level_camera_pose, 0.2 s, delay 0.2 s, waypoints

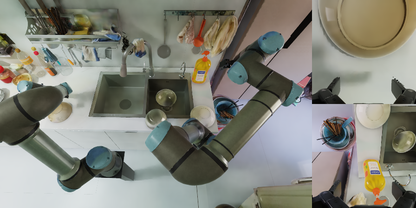R 386 641 581, 0 90 44, -100 -3 5, 88. L -717 981 637, 7 92 39, -99 1 16, 88. Camera 1229, -1 87 50, 100 2 0
R597660395500590544400497505088 L321745409507592539401501516088

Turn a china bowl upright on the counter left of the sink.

L320746409507592539401501516086
